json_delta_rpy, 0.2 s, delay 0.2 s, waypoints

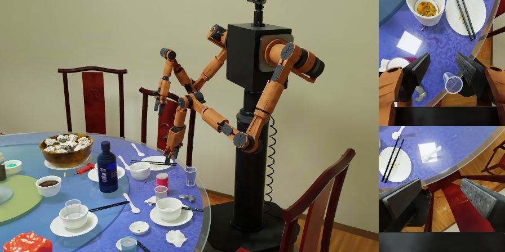R 377 -395 203, 26 2 -96, 3 -100 -1, 72. L 442 59 125, 7 -35 -93, -79 -59 16, 51. Camera 932 1685 909, -31 -88 -34, -94 34 0

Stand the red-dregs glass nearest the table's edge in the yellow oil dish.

{"right": {"position": {"x": -0.2, "y": 0.6, "z": -0.1}}, "left": {"position": {"x": -68.7, "y": 45.7, "z": -10.0}, "rotation": {"roll": 3.5, "pitch": -7.3, "yaw": -22.6}, "grip": 0.96}}
